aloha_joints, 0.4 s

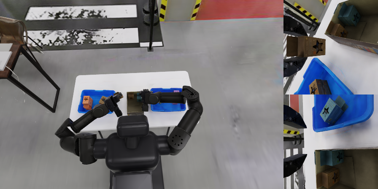R joints -90 -40 113 -110 53 5 66, 522 -120 175, 60 -7 -80, 9 100 -2, 66. L joints -30 47 -47 -123 -75 -9 -70, 491 130 196, 68 -9 -73, -25 91 -34, 50. Camera -140 -38 1397, 46 -3 -89, -5 -100 1
[-0.527, 0.823, -0.822, -2.142, -1.314, -0.152, -1.219, 0.48, -1.565, -0.699, 1.973, -1.925, 0.917, 0.088, 1.159, 0.63]

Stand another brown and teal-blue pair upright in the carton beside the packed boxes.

[-0.690, 0.606, -0.934, -2.024, -1.327, -0.278, -1.432, 0.44, -1.544, -0.945, 1.985, -2.050, 0.985, 0.138, 0.990, 0.67]
